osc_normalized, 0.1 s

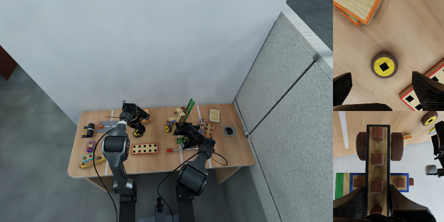R 309 -136 170, 76 50 -41, -38 86 35, 31. L 342 126 69, -1 0 -100, -67 -74 1, 87. Camera -173 -37 1026, 56 -3 -83, -4 -100 0

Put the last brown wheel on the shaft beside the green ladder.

[0.000, 0.000, 0.000, 0.000, 0.000, 0.000, 1.00, -0.008, 0.001, -0.052, 0.004, 0.011, 0.009, -0.78]
